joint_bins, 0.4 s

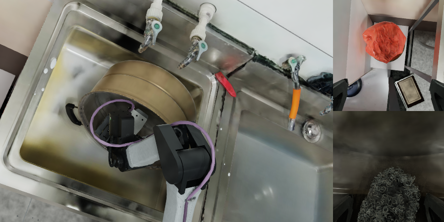R joints 25 138 49 31 26 35, 390 -206 36, 61 -19 -77, -30 -95 0, 77. L joints 13 75 91 -80 6 10, 273 355 461, 46 0 -89, 2 -100 1, 90. Camera -71 186 1207, 41 -38 -83, 16 -87 47

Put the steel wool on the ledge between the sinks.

128 129 129 129 129 128 179 128 128 128 128 128 128 255
